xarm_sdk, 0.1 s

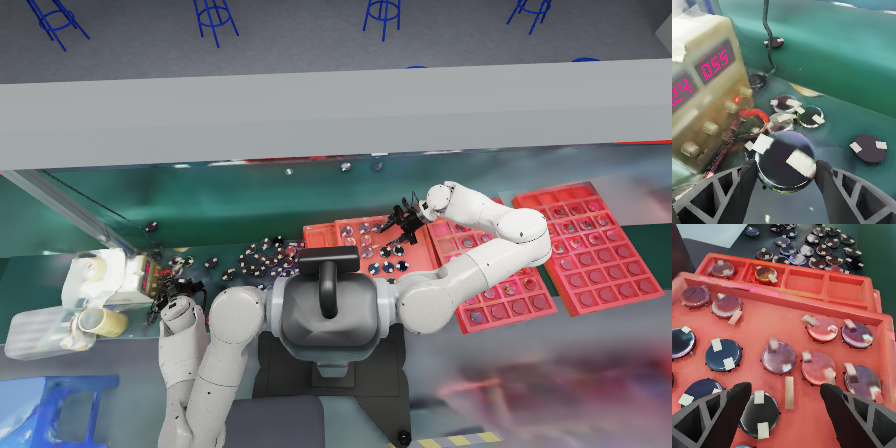R 312 -210 155, -17 67 -72, 95 29 5, 51. L 193 511 117, 65 37 -66, 48 -88 -2, 38. Camera -195 0 1253, 46 -3 -89, -6 -100 0
right.set_servo_cartesian([312.1, -209.5, 154.8, 176.2, -43.4, 109.7])
right.set_gripper_position(531)
left.set_servo_cartesian([193.2, 510.6, 116.5, -178.1, -48.9, 27.2])
left.set_gripper_position(394)

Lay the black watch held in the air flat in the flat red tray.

right.set_servo_cartesian([320.9, -172.2, 179.9, 173.5, -42.9, 112.0])
right.set_gripper_position(532)
left.set_servo_cartesian([215.1, 482.7, 144.3, -176.4, -50.7, 16.4])
left.set_gripper_position(0)
